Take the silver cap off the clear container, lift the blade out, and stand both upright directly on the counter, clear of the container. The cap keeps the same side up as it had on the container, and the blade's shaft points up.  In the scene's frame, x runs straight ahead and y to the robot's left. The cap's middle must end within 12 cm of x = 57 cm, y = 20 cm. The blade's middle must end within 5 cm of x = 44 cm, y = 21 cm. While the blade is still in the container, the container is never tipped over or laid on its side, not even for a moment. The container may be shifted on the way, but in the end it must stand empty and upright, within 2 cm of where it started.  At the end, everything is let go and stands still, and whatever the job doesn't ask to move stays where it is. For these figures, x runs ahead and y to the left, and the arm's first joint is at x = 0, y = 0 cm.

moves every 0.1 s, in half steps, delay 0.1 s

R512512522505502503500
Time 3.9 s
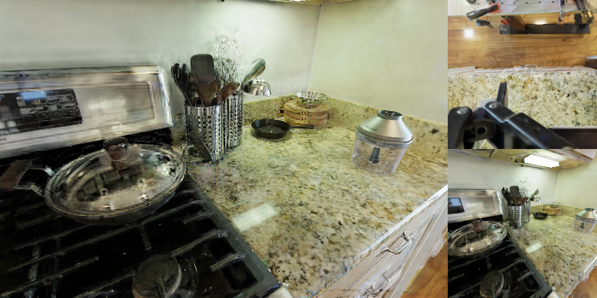C527 R582502322528595483413517454088e641429244

R523524543511506506500
R537536565516508510500
R549542577518510511500
R553542576518508513500
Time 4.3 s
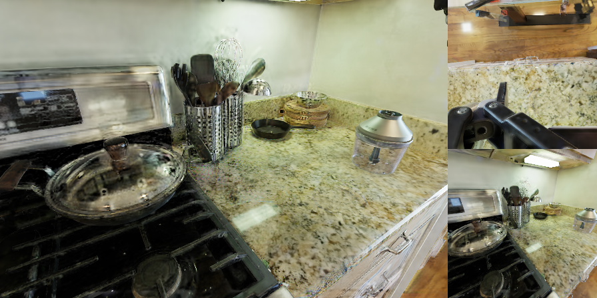C527 R584506330523596488411516458088e641429244

R555540576520508513500
R555540576520506513500
R555540578522506513500
R544530556516504510500
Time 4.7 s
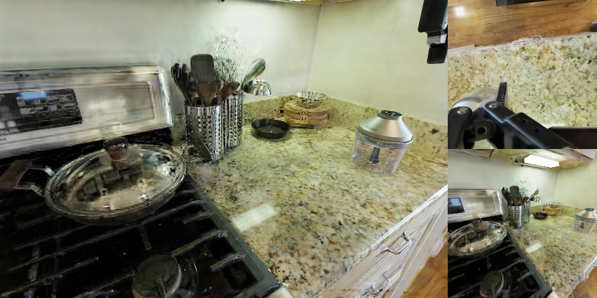C527 R590513341516599496408514464088e642429243

R544530558515504508500
R544532562518504509500
R551536575520506511500
R544530556515504508500
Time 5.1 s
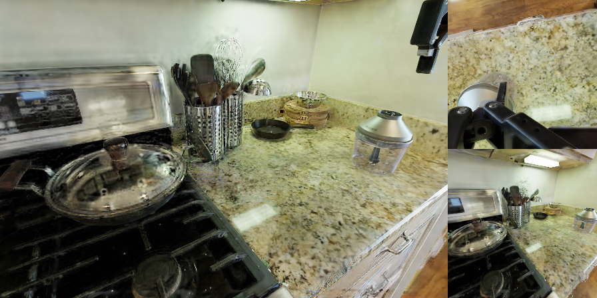C527 R595518350511599503406511469088e642430243

R546532557513504508500
R545534564515504508500
R549540577518506509500
R542532560513504506500
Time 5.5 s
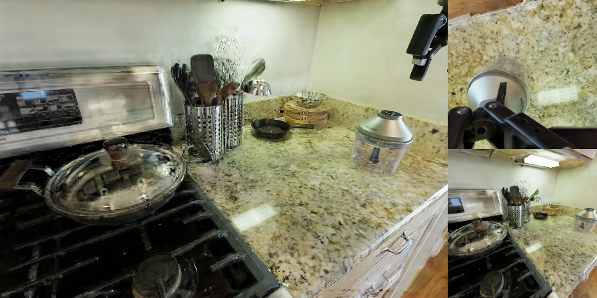C527 R600522359505599511404508474088e642429243

R543536564513504508500
R542538568515504508500
R547542577518506509500
R540536560513504506500
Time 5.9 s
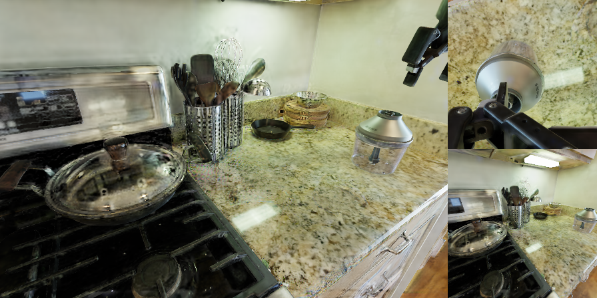C527 R605527368500598519402505478088e641428247

R540534556511504504500
R535530553511502504500
R535528553511502504500
R534526547509502503500
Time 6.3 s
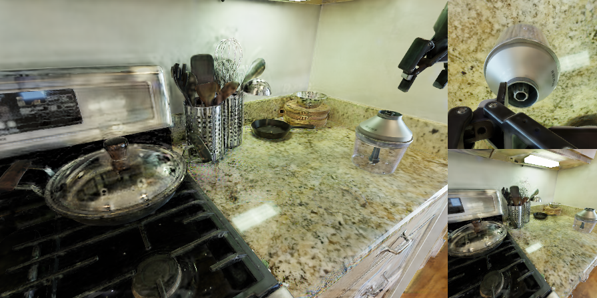C527 R609531375497597525402502482088e640427251

R526520536506500501500
R521518531506500501500
R519514527506500501500
R520514525
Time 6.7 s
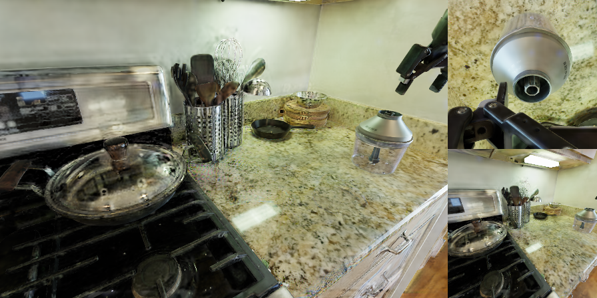C527 R612533379496596528401501483088e639427255

R520514525504500501500
R520514525
R520514525504500501500
R518512521
